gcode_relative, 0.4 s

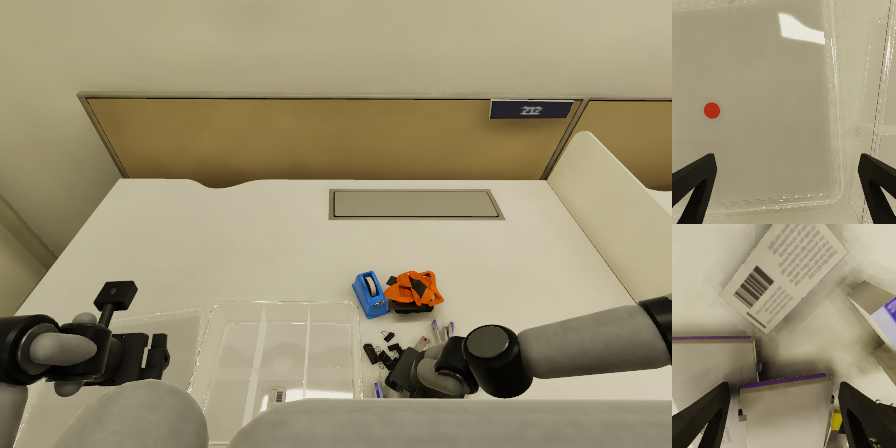R 264 -85 21, -1 -1 -100, 59 81 -1, 68. L 287 383 118, 35 4 -94, 7 -100 -1, 89. Base. Camera 65 60 653, 71 0 -70, 0 -100 0

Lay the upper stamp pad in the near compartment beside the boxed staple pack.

T1 G91 G1 X-0.5 Y2.0 Z-2.4 A-4.8 B4.1 C0.0 S60.8
M100 (base) 0.1 -0.3 0.0
